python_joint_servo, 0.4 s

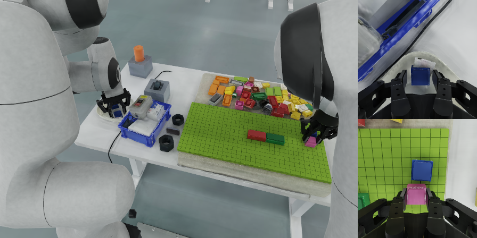R joints 54 25 -60 -137 39 144 -81, 487 -322 34, 0 0 -100, 1 -100 0, 30. L joints 17 21 4 -136 -3 157 117, 469 430 -17, 0 0 -100, -66 75 0, 43. Camera -115 2 679, 65 18 -74, 26 -96 0
right.servo_j([0.944, 0.442, -1.040, -2.386, 0.672, 2.509, -1.414])
right.gripper.move(0.030)
left.servo_j([0.295, 0.359, 0.066, -2.377, -0.058, 2.733, 2.050])
left.gripper.move(0.043)

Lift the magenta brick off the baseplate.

right.servo_j([1.047, 0.393, -1.158, -2.402, 0.600, 2.476, -1.367])
right.gripper.move(0.000)
left.servo_j([0.289, 0.285, 0.076, -2.389, -0.045, 2.671, 2.035])
